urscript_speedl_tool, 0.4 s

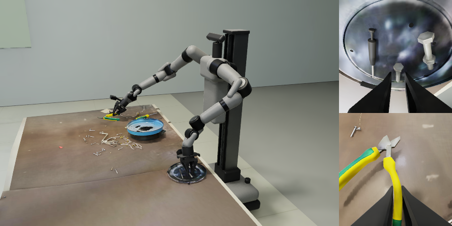R -403 779 2110, -67 69 -27, -37 0 93, 13. L 102 806 1349, 10 96 -27, 93 1 37, 22. Camera 825, 0 34 94, 100 0 0

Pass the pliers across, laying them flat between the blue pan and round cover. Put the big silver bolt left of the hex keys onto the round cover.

speedl(in_tool([0.079, -0.108, -0.195, 0.64, 0.00, -0.62]), a=5) # right
rq_move(255) # right
speedl(in_tool([-0.008, -0.002, -0.180, -0.03, 0.29, 0.16]), a=5) # left
rq_move(185) # left
